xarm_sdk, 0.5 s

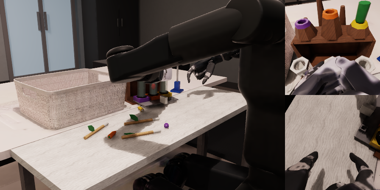R 420 -226 81, -25 63 -74, 93 36 0, 53, tips 6 85 172, 7 157 180, -12 101 122, -23 102 122, -37 101 124. L 536 -78 100, 85 -13 -52, -18 -98 -6, 28, tips 29 108 163, 31 160 168, 30 111 106, 50 114 101, 65 118 97. Camera -250 746 357, 69 -67 -28, -70 -72 0
right.set_servo_cartesian([420.2, -226.0, 80.8, -179.7, -42.6, 111.1])
right.set_gripper_position(486)
right.move_thumb(6.4, 84.9, 172.5)
right.move_index(7.3, 156.6, 179.7)
right.move_middle(-12.3, 101.4, 122.1)
right.move_ring(-23.1, 101.9, 121.5)
right.move_little(-37.0, 101.4, 123.6)
left.set_servo_cartesian([535.9, -77.7, 100.4, -173.4, -58.7, -16.2])
left.set_gripper_position(250)
left.move_thumb(29.0, 107.7, 163.0)
left.move_index(30.8, 160.2, 167.5)
left.move_middle(30.1, 111.2, 106.3)
left.move_ring(49.6, 113.9, 101.0)
left.move_little(65.3, 117.6, 96.8)

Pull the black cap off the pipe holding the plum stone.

right.set_servo_cartesian([420.3, -226.1, 81.0, -179.8, -42.6, 111.2])
right.set_gripper_position(534)
right.move_index(7.4, 155.9, 179.7)
left.set_servo_cartesian([536.1, -77.0, 121.6, -173.7, -58.9, -15.5])
left.set_gripper_position(0)
